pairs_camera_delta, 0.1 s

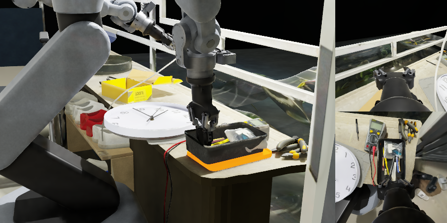R 95 91 1122, 9 94 33, 52 24 -82, 20. L 78 -223 1728, 82 55 15, -2 29 -96, 90. Camera 444, 0 -96 -28

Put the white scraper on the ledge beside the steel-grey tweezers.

R: position x=+2 y=-30 z=-4 rotation rx=+0.1 ry=+0.1 rz=-0.1 grip=-9
